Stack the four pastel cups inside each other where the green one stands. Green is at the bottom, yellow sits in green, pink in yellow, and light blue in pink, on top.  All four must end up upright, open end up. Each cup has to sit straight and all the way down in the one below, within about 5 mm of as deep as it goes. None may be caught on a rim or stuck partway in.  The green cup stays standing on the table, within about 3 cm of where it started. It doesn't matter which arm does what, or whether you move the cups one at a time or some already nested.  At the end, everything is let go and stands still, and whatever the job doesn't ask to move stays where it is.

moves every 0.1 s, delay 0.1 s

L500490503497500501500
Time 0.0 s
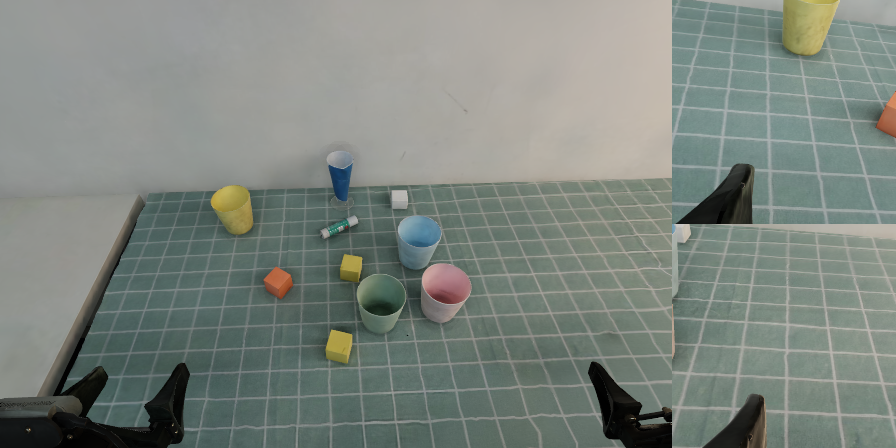C549 R583609289502538592600492502101 L439607290510534593599485495100

L501479505495501501500
L502459518489502502500
L502444529485502503500
L502441546482502504500
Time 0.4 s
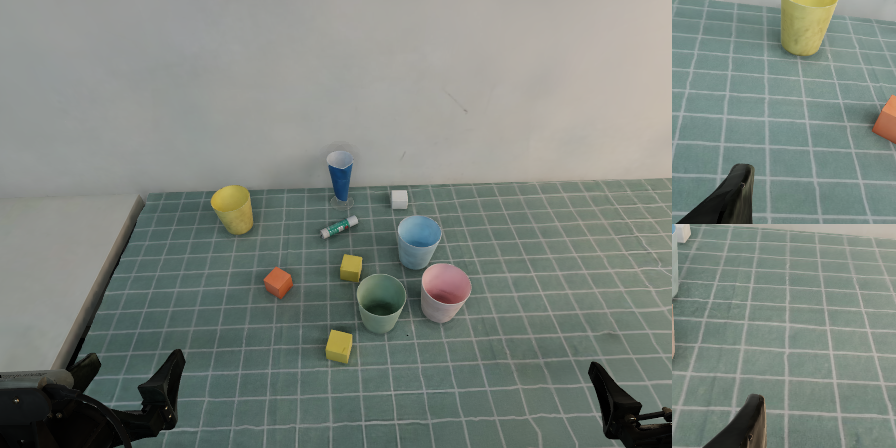C549 R583609289502538592600492502101 L439601292510540591599486495100

L502446558481503504500
L503462570480502504500
L503474576480502504500
L504491580481502504500
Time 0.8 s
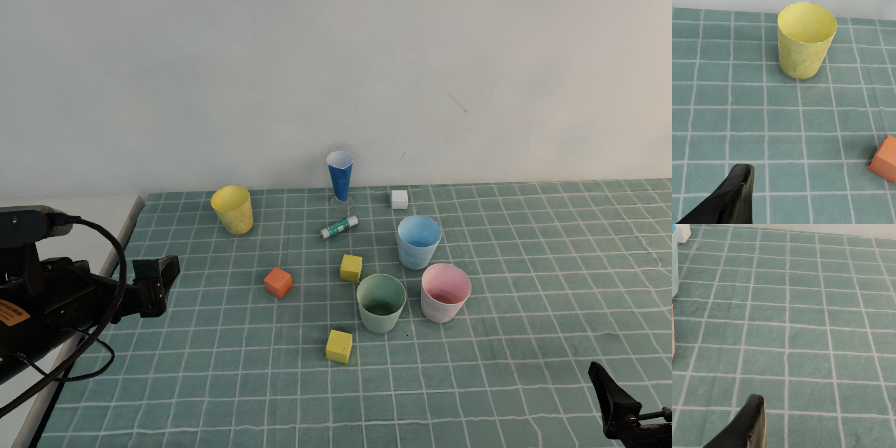C549 R583609289502538592600492502101 L440581313510560579599491495100

L504503581482502504500
L504518580482502504500
L504527577483502504500
L505538573484501504500
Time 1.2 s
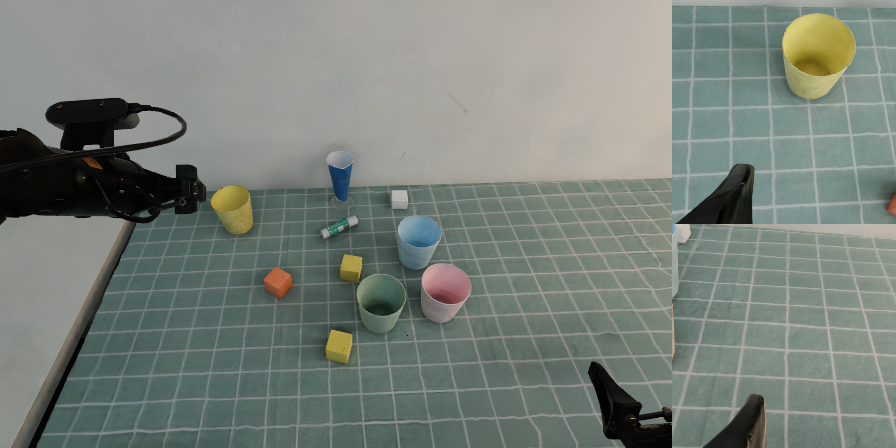C549 R583609289502538592600492502101 L441583341508576565600494494100

L505547569484501504500
L505553560485501504500
L504557553486501503500
L503546537490501503500
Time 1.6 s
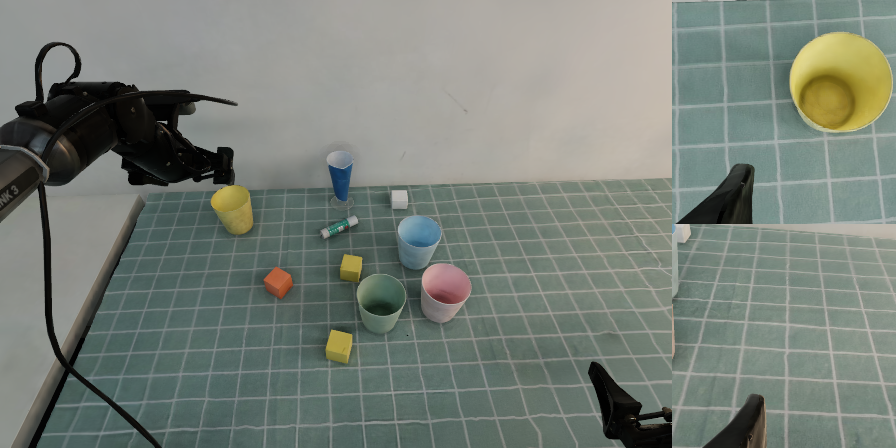C549 R583609289502538592600492502101 L442599364505586550600498494100

L503535525493501502500
L503517512496500501500
L503505505
L503500501
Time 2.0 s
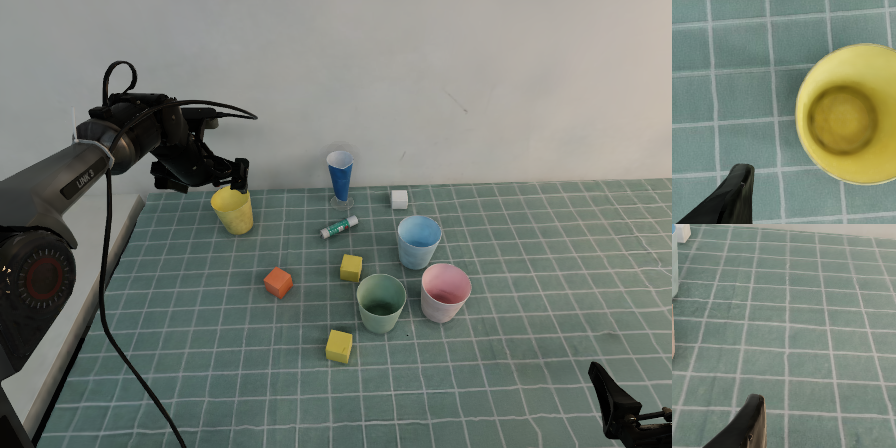C549 R583609289502538592600492502101 L443611372503590543600499493100

L502499500
L502499500
L502500500
hold
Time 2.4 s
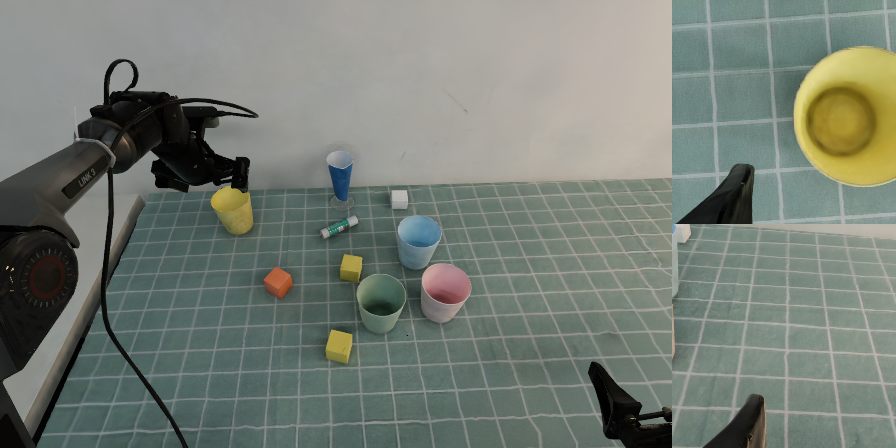C549 R583609289502538592600492502101 L443611372503590543600499493100

hold
hold
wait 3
L500510506
L500521511
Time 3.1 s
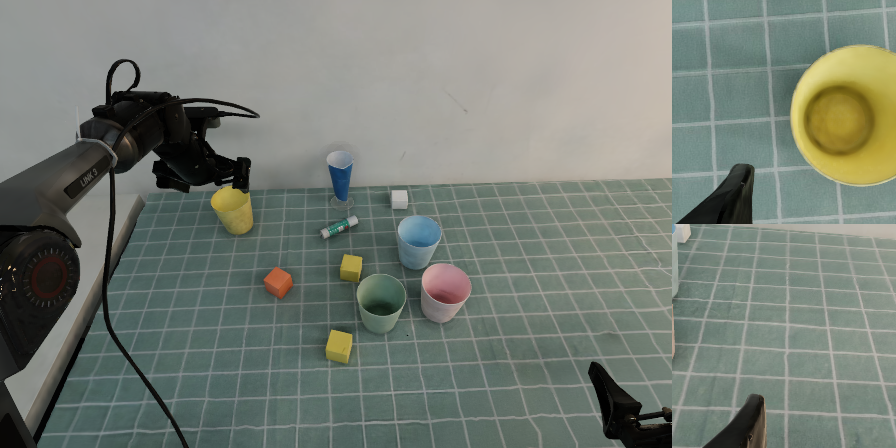C549 R583609289502538592600492502101 L443611373503591542600499493100

L500534518
L500541524
L499534522
L499524518
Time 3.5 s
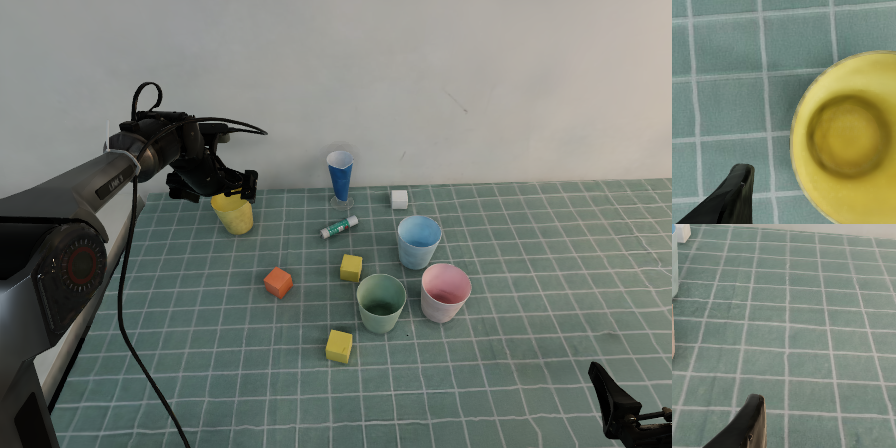C549 R583609289502538592600492502101 L444623377503592540600499493100

L499510512503500500495
L498501508503500500495
L498497506503500500492
L498497505503500500492
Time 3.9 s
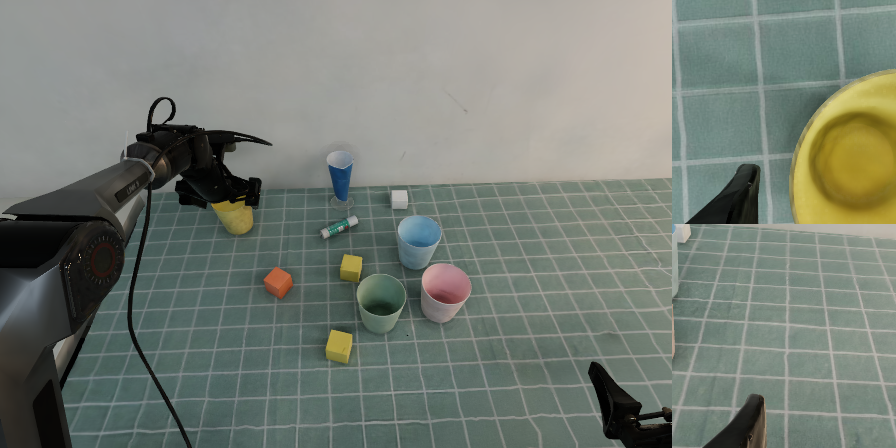C549 R583609289502538592600492502101 L444628379503592540600499493095

L498497504502500500492
L498497504502500500492
L498498503502500500492
L498499502501500500492
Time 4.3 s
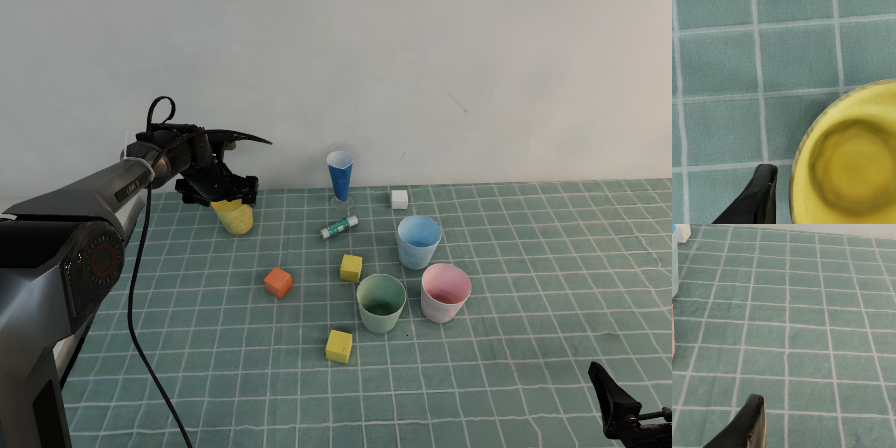C549 R583609289502538592600492502101 L444628380503591541600499493083

L499500501501500500492
L500500499500500500492
L500501499500500500492
L500501499499500500495
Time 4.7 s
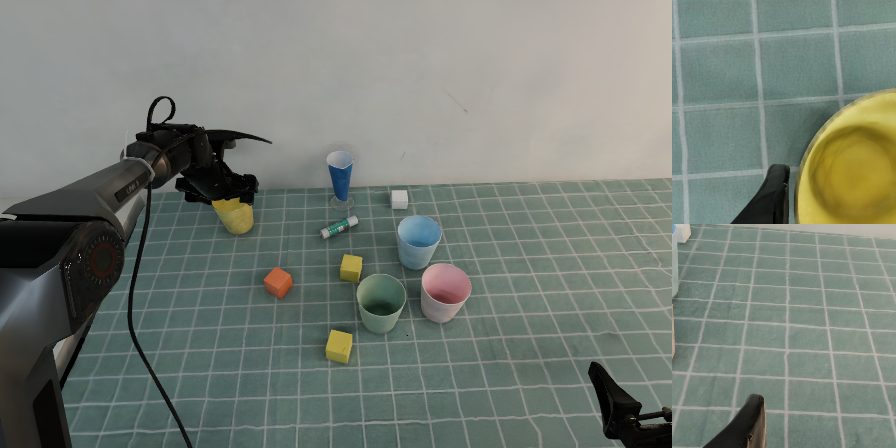C549 R583609289502538592600492502101 L444627381504590543600499493076

L500501499499500500495
L500500499500500500506
hold
hold
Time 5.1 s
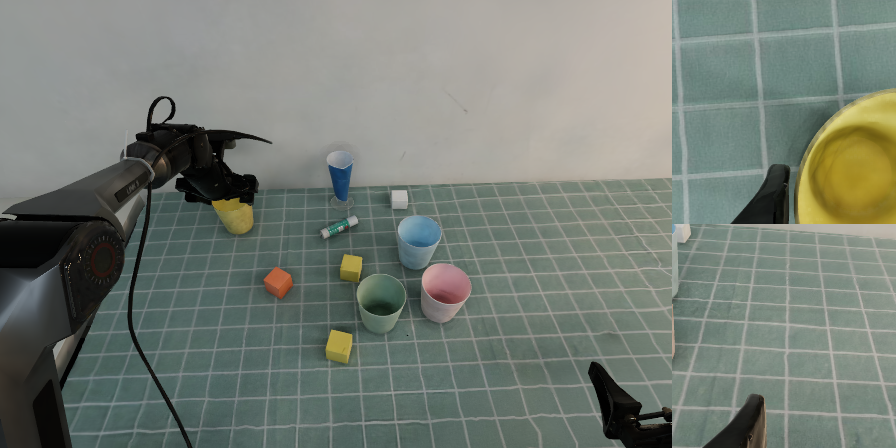C549 R583609289502538592600492502101 L444627381504590543600499493076

hold
L501491498
L502481497
L511462489499503500500
L520443482500505500500
L536438470501509500500
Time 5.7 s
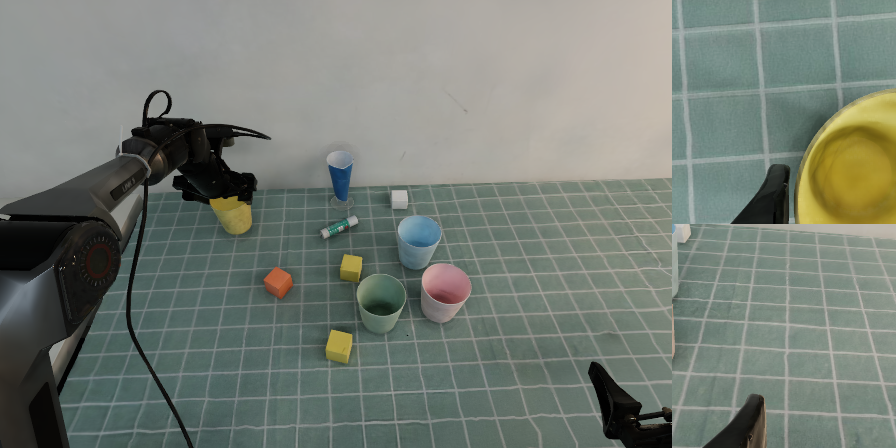C549 R583609289502538592600492502101 L445623378503591540600500493076

L549442461502512500500
L558458452501515500500
L561472447500516500500
L561481444499517500500
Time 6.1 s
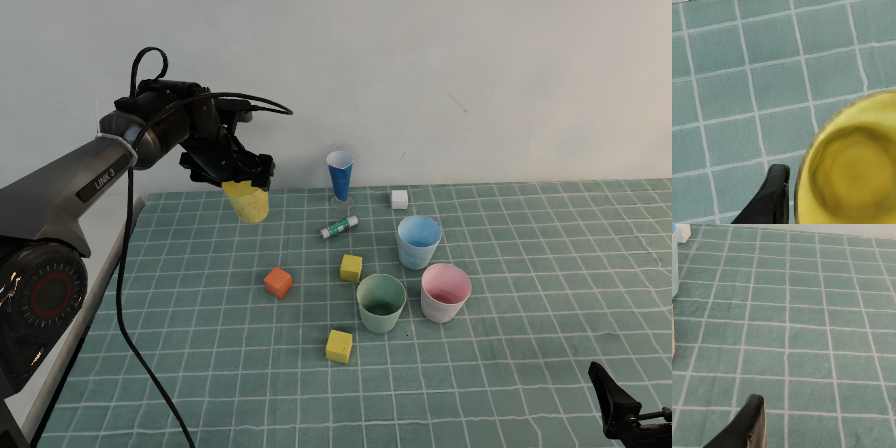C549 R583609289502538592600492502101 L460605367509590542598499480076

L561485444499518500500
L561489444500519500500
L561491444501520500500
L561494444501521500500
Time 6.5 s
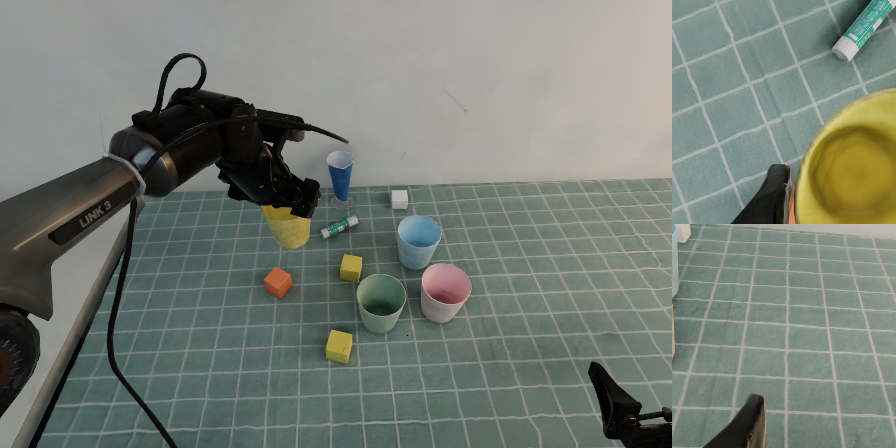C549 R583609289502538592600492502101 L480601347518591538591499459076

L561495446502521499500
L559496449502520499500
L557497451502519499500
L544498463501514499500
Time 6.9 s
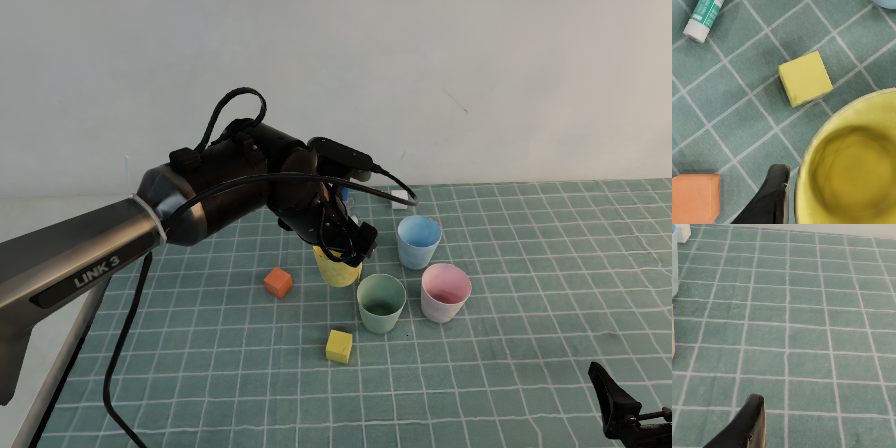C549 R583609289502538592600492502101 L500601329526591532579500438076

L532498473501510499500
L517497487501505499500
L508497495
L503497499
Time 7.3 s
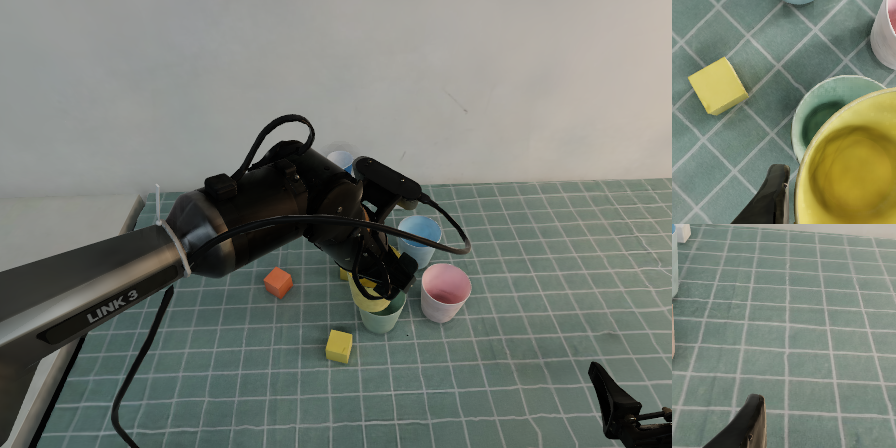C549 R583609289502538592600492502101 L509601320529591529571500430076

L502497500
L502497500
L502497499
L502497499
L501498500
L500498500
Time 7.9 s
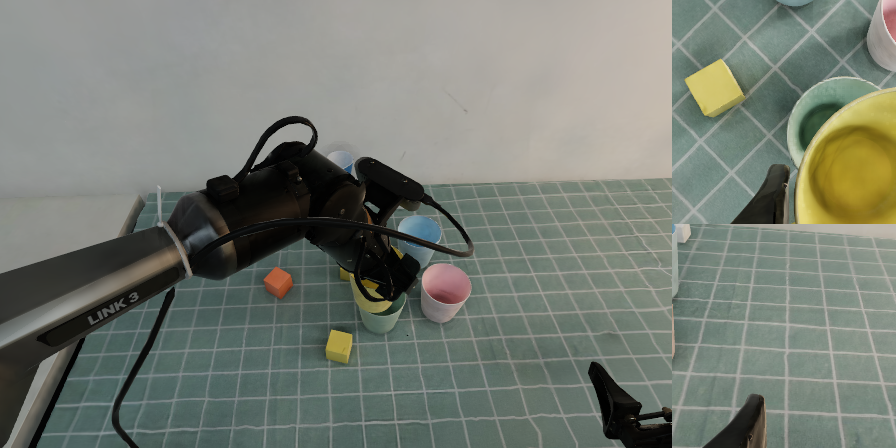C549 R583609289502538592600492502101 L510601320530591529571500429076

L500498500
hold
hold
hold
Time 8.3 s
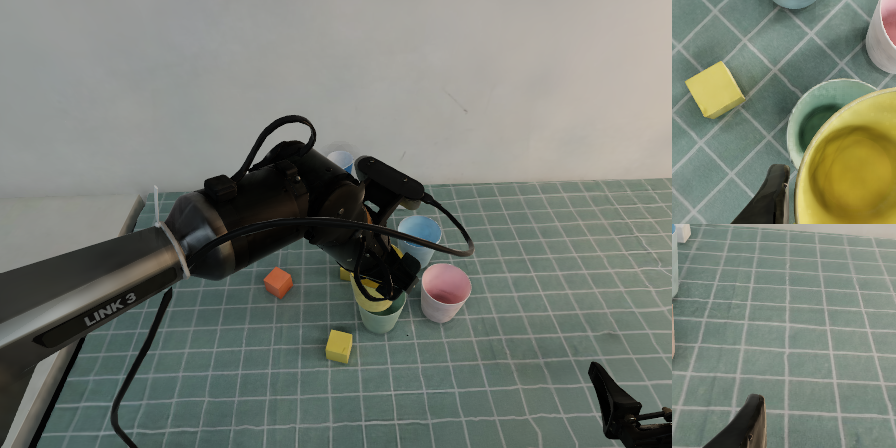C549 R583609289502538592600492502101 L510601320530591530571500429076

hold
L504503507
L509506514
L510519516
L509533515
L505544510
L501551506
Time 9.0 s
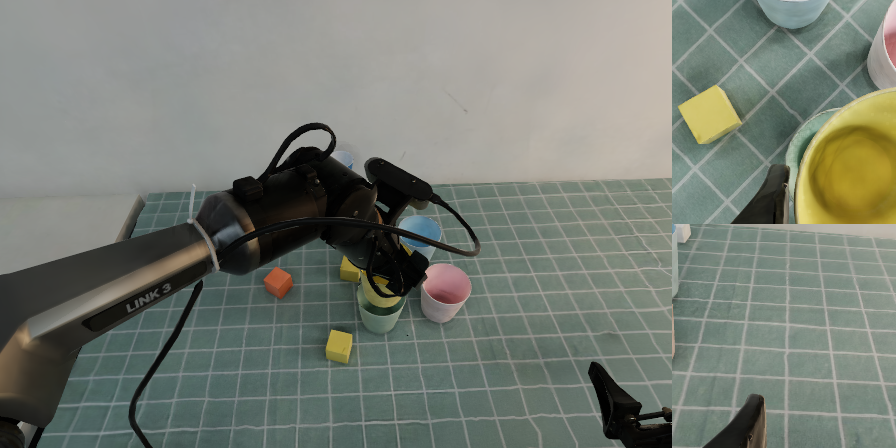C549 R583609289502538592600492502101 L514605323531590531571500429076

L498545503
L498535503
L498526503
L498522503
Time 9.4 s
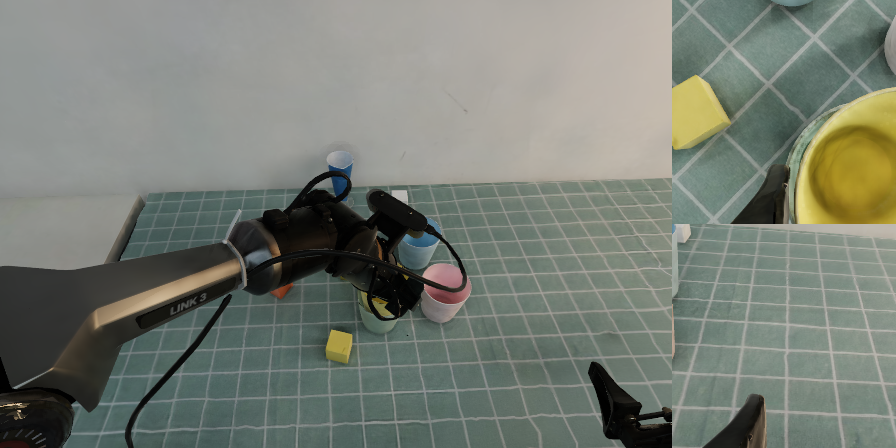C549 R583609289502538592600492502101 L514618324531590530570500429076

L497517502499498501525
L497513501499498501525
L496510501499499501515
L496509501
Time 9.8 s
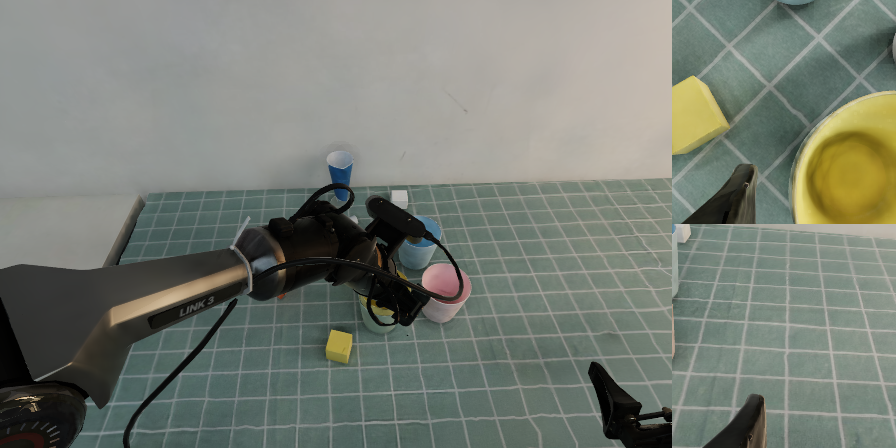C549 R583609289502538592600492502101 L514620324532590531571500429099

L496509501
L496508500
L497507500
L498506500
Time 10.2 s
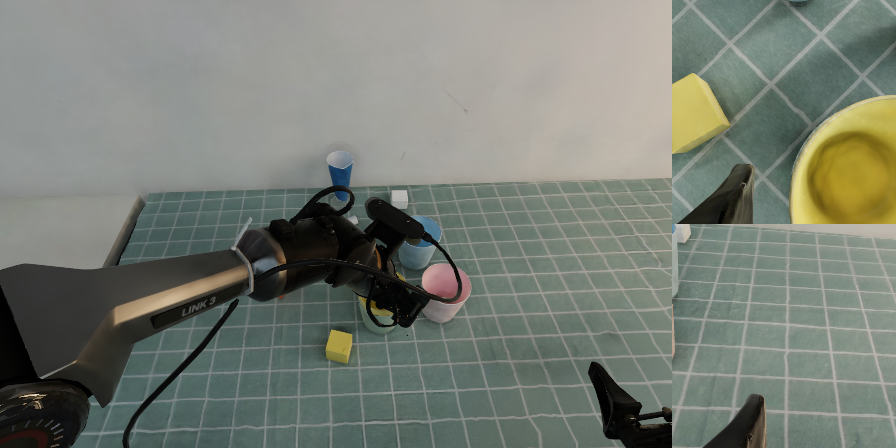C549 R583609289502538592600492502101 L514621324531590531571500430100

L499503500
hold
hold
hold
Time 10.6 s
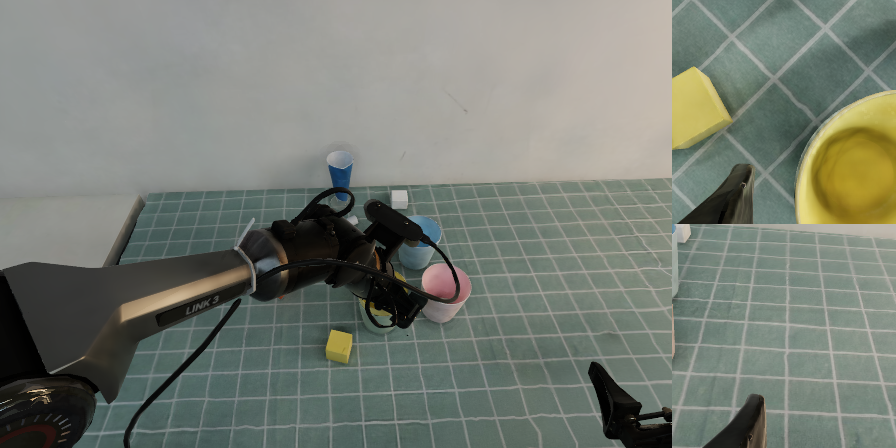C549 R583609289502538592600492502101 L513622324530590530571500430100

R496493502496497499500 L495492496
R491486503491494498500 L490484493501499499500
R480475513483487495500 L472472485502497498500
R472468522477481492500 L457462480503494497500
R461472536473476491500 L442461476504491496500
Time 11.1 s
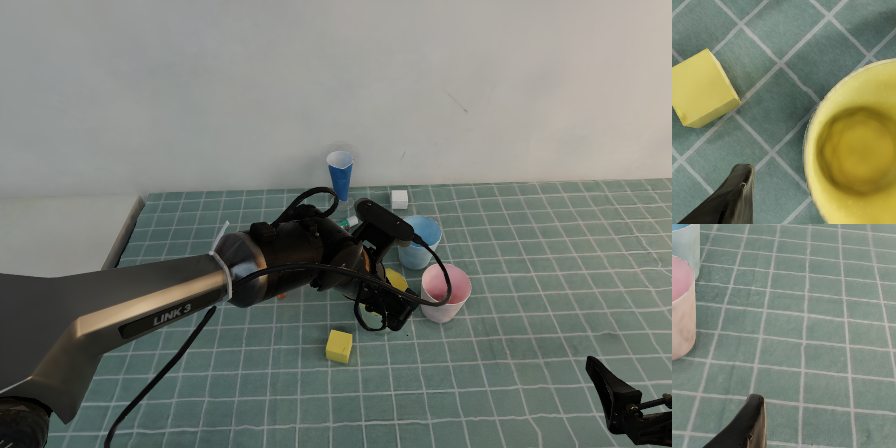C549 R579604291495550587599490511101 L508618322531589532572500430100

R453480545471473491500 L433464474505489496500
R446498551472471492500 L428471474505486496500
R440510554473470493500 L426475475505485496500
R440524550476472494500 L428479477504483497500
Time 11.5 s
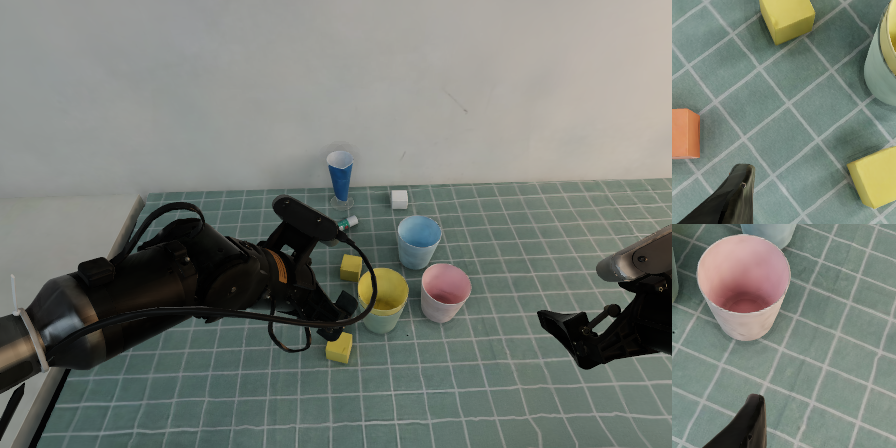C549 R565598306479575562590490543101 L487606314531586541580500440100

R441532545478474495500 L431482477504482498500
R454531531483480497500 L447487482503485498500
R466524520488485499500 L462491486502488498500
R481513508494491500500 L480495492501493499500
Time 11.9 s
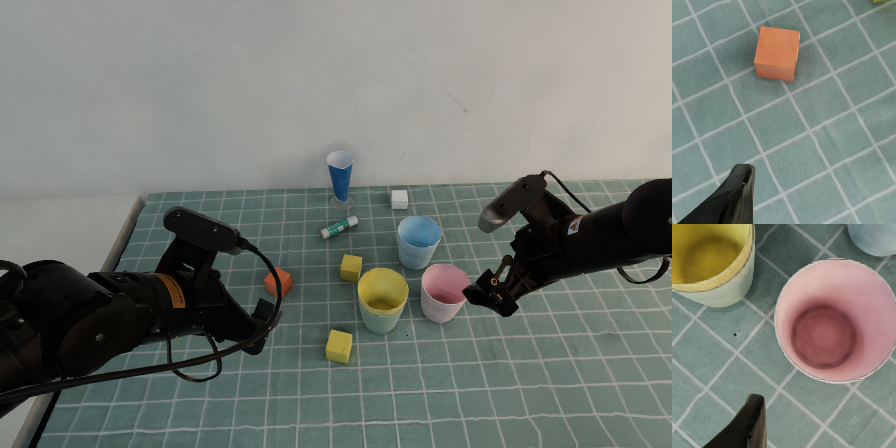C549 R549607321471588537576498565101 L467601309525583550589500455100

R490505503497495500500 L491497494500497499500
R495501500 L497498496
R497500499 L499499497
R497500499 L500499497
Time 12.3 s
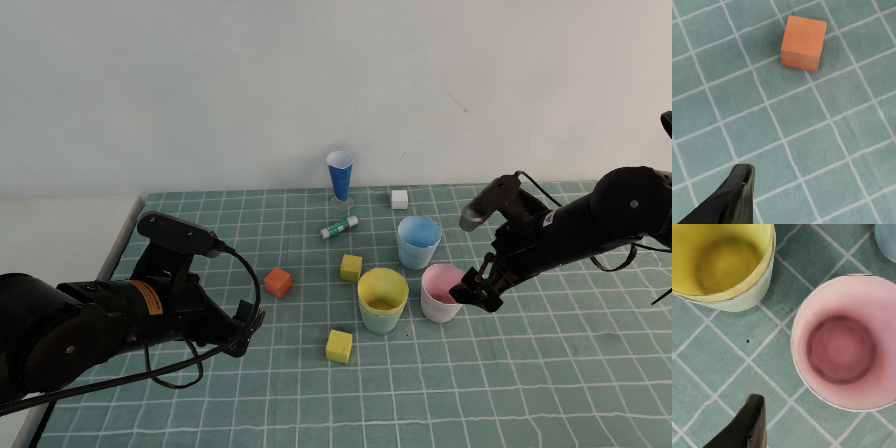C549 R545610323469590531571501570101 L462600308523582552592500460100

R497500499 L500499497
R498500499 L500499498
hold
hold
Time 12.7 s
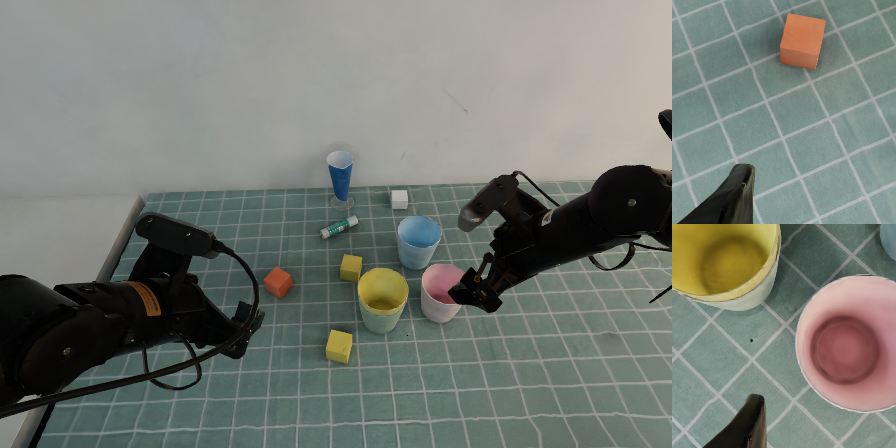C549 R544610323468590530571502571101 L462600307523582552592500460100

hold
hold
R497506502
R493513504
R488526509
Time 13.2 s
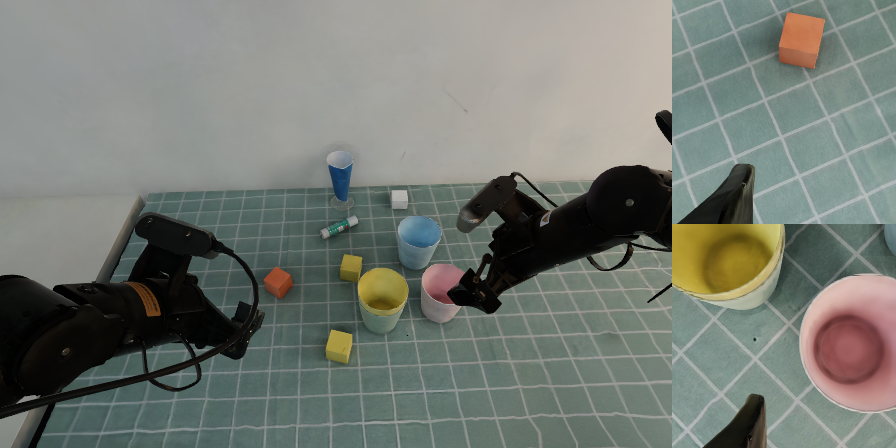C549 R544611323468590528570502571101 L462600307523582552592500460100

R484536513
R486537512
R489532510
R493523508
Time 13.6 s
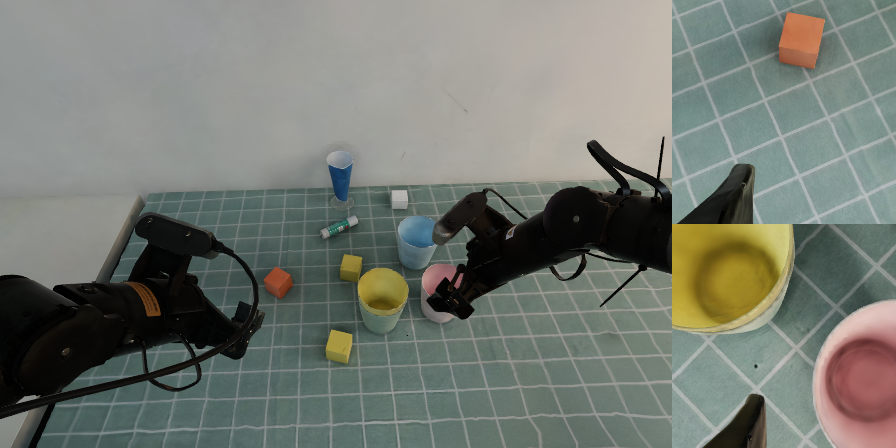C549 R539622326468591528570503571101 L462600307523582552592500460100

R495518507
R498511504501501500495
R500506502501501500495
R501503500501500500492
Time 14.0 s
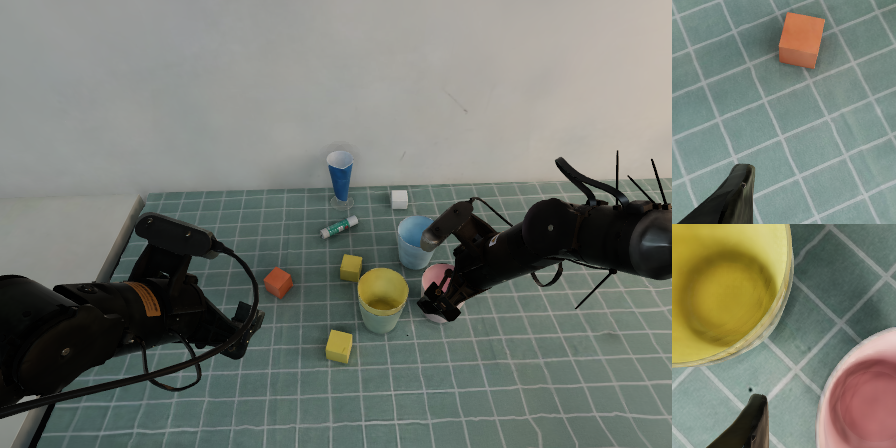C549 R537627328468590528570503571098 L462600307523582552592500460100

R502502500501500500492
R502503500501500499492
R503503500501501499492
R502502500500501499492
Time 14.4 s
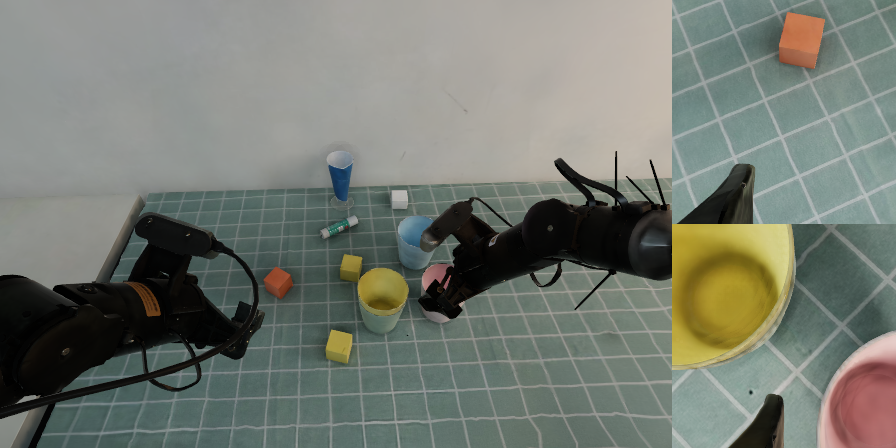C549 R536627328467590529570503572086 L462600307523582552592500460100

R502501500500501500492
R501501500500500500492
R501501500500500500492
R501500500500500500492
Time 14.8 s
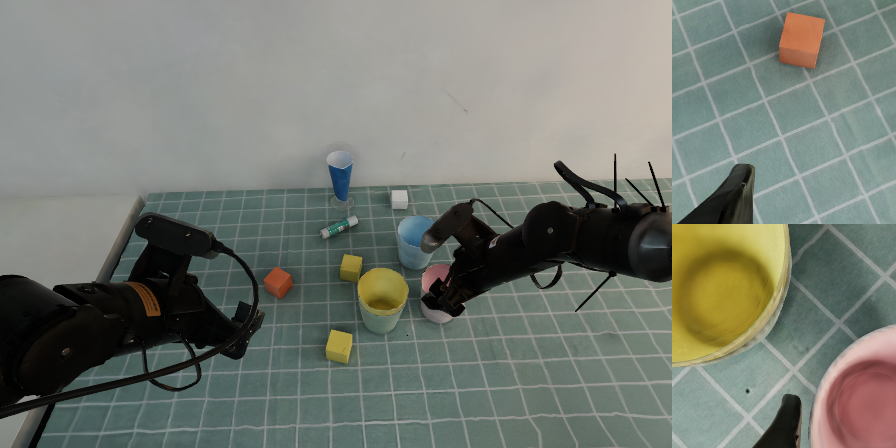C549 R537627328468590529570502571076 L462600307523582552592500460100

R500500500500500500495
R500500500500500500495
R500500500500500500506
hold
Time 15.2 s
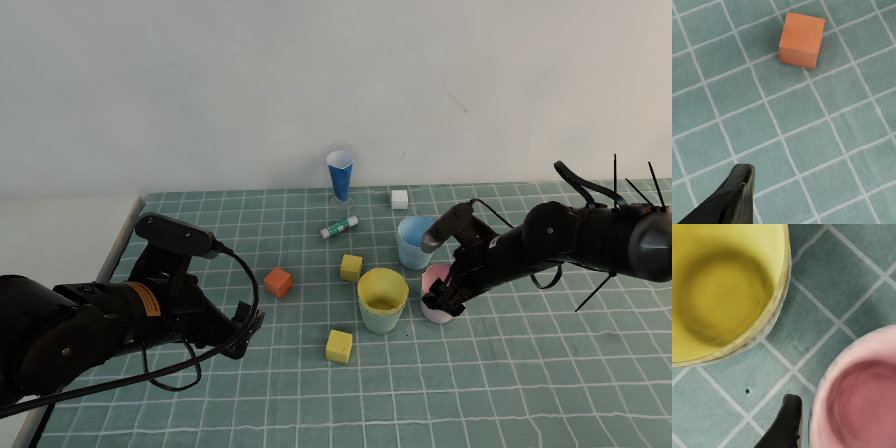C549 R537627328468590529570502571076 L462600307523582552592500460100

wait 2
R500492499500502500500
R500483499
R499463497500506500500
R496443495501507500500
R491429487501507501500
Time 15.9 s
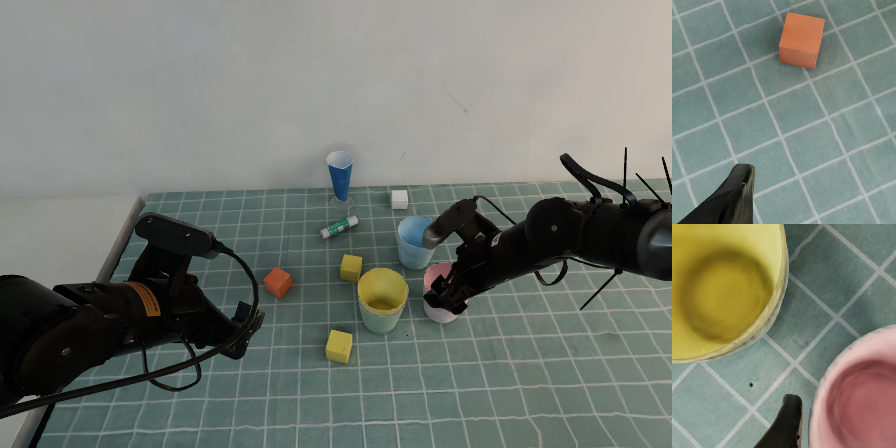C549 R537623327470591529573503568076 L462600307523582552592500460100

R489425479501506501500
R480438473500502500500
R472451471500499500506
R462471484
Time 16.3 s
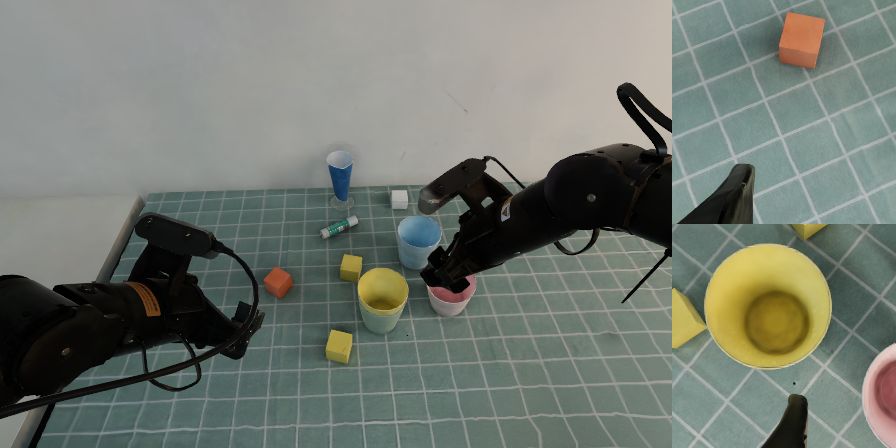C549 R531602322471590531576502565071 L462600307523582552592500460100

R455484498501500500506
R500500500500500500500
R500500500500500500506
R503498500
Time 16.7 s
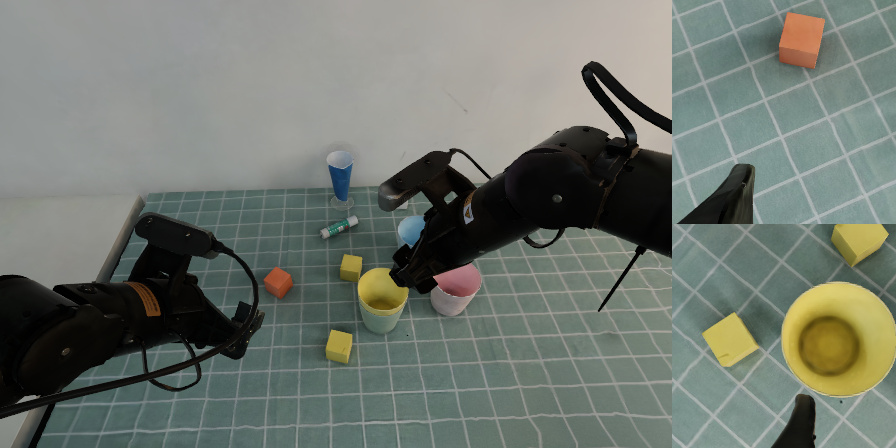C549 R523598319471591531575502566066 L462600307523582552592500460100

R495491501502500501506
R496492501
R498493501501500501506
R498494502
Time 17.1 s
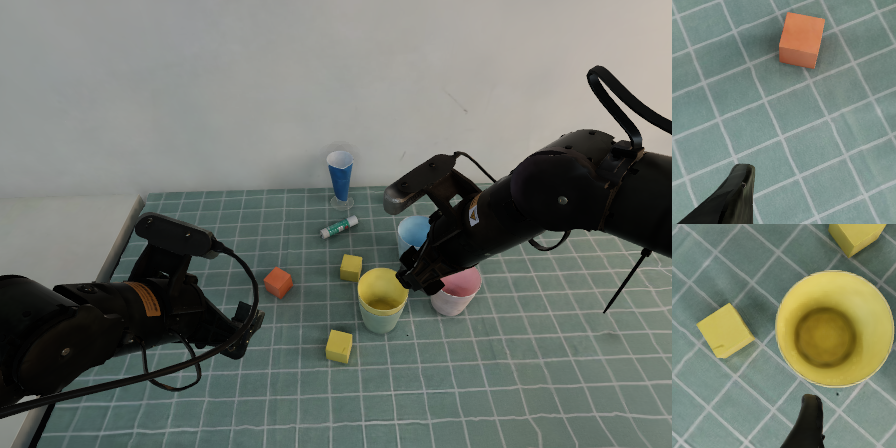C549 R523599319471591530575502566062 L462600307523582552592500460100

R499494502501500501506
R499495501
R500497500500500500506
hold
